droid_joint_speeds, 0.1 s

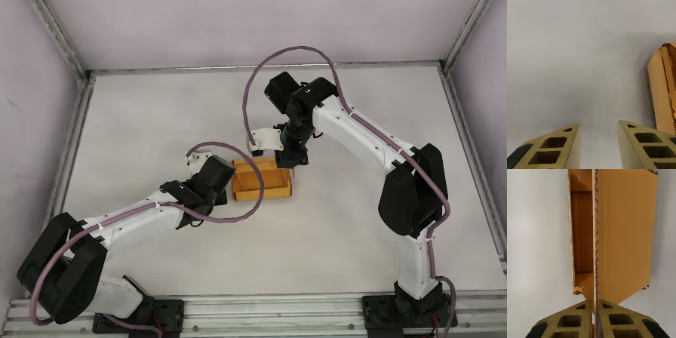R joints 36 116 108 -73 -13 -59, 321 -29 142, -2 26 -97, 100 8 0, 1. L joints -39 82 43 -21 -27 -39, 294 157 78, 62 6 -78, 11 -99 1, 23. Camera -141 21 943, 49 2 -87, -1 -100 -3

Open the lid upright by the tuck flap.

[-0.01, 0.05, 0.00, -0.03, 0.00, -0.02, 1.00, -0.23, -0.07, -0.27, 0.49, -0.37, 0.00, 0.75]
